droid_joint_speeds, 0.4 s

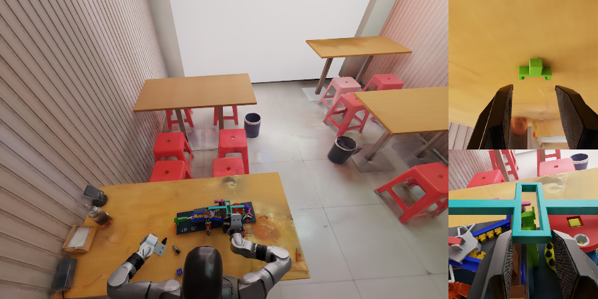R joints -46 -57 65 -30 77 -13 -60, 340 -89 124, 95 13 -30, 7 -98 -20, 30. L joints -49 95 -65 -16 29 14 -65, 242 341 53, 21 44 -87, -91 41 -1, 35. Camera -74 -67 1085, 67 -2 -74, -6 -100 -3

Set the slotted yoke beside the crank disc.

[0.07, 0.03, 0.06, 0.12, -0.14, -0.04, 0.05, 0.80, 0.00, 0.00, 0.00, 0.00, 0.00, 0.00, 0.00, 0.57]
